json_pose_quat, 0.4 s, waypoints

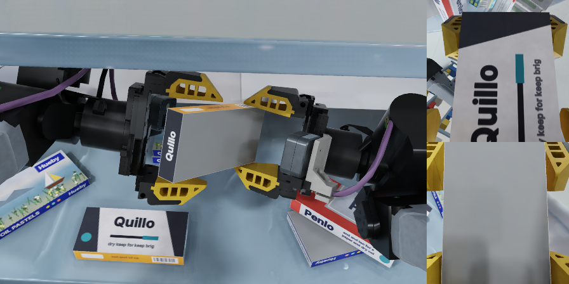R 275 -33 174, 16 98 7, 51 -14 85, 72. L 235 17 202, -3 -99 -15, 51 -15 84, 92. Camera -112 -11 558, 70 4 -72, 5 -100 0
{"right": {"position": [0.275, -0.033, 0.174], "rotation": [0.142, -0.240, -0.639, -0.716], "gripper": 0.072}, "left": {"position": [0.235, 0.017, 0.202], "rotation": [0.623, 0.735, 0.193, -0.186], "gripper": 0.092}}

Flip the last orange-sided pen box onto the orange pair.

{"right": {"rotation": [0.143, -0.241, -0.639, -0.716], "gripper": 0.031}, "left": {"position": [0.236, 0.017, 0.206], "rotation": [0.626, 0.736, 0.190, -0.177], "gripper": 0.093}}
